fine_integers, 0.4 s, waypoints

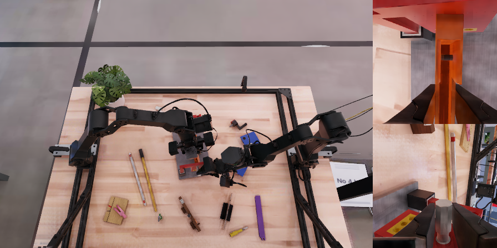R -67 -33 96, -15 85 -51, -8 50 86, 13. L 23 -17 74, -21 -27 -94, -17 96 -24, 14. Camera -303 8 1029, 43 1 -90, 1 -100 -1
-6685,-3289,9608,2211,-26398,-15117,1263,2307,-1696,7395,2073,-28745,3831,1448

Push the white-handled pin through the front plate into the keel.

-6514,-3330,9594,2204,-26444,-15061,2384,2305,-1697,7395,2072,-28746,3831,0
